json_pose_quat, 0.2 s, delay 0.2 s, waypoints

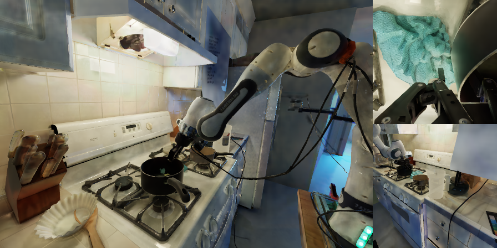R 688 140 84, 40 14 -91, -25 97 4, 39. Camera 271 677 413, 53 -83 -20, -84 -55 6
{"arm": {"position": [0.688, 0.140, 0.084], "rotation": [0.209, -0.118, 0.970, 0.045], "gripper": 0.039}}

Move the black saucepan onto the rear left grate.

{"arm": {"position": [0.690, 0.140, 0.082], "rotation": [0.211, -0.117, 0.970, 0.046], "gripper": 0.000}}
